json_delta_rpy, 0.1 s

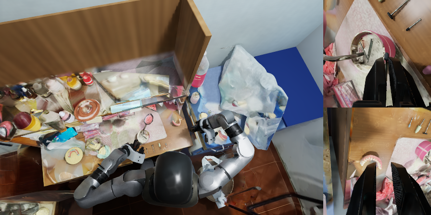R 249 -100 123, -8 46 -88, -55 72 43, 15. L 155 160 70, 44 -42 -80, -79 25 -56, 4. Camera 45 49 1081, 30 1 -95, 9 -100 1

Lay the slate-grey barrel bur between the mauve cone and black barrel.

{"left": {"position": {"x": -1.2, "y": 1.1, "z": -1.4}, "rotation": {"roll": -4.2, "pitch": 3.3, "yaw": 6.5}, "grip": 0.00}}
